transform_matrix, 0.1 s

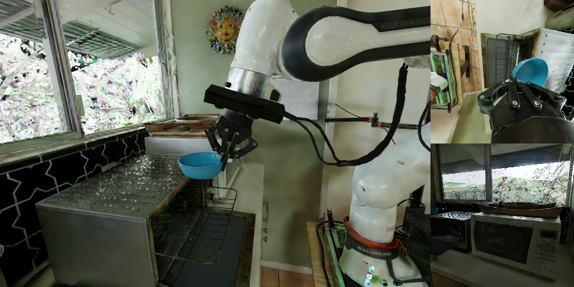R 391 245 319, 29 2 -96, 95 13 29, 3. Camera 243 662 477, 36 -90 -23, -93 -36 -4
matrix: -0.135 0.946 0.294 0.391 0.991 0.134 0.024 0.245 -0.017 0.295 -0.955 0.319; gripper: 0.003

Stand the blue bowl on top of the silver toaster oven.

matrix: -0.119 0.958 0.260 0.464 0.993 0.115 0.032 0.255 0.001 0.262 -0.965 0.320; gripper: 0.000
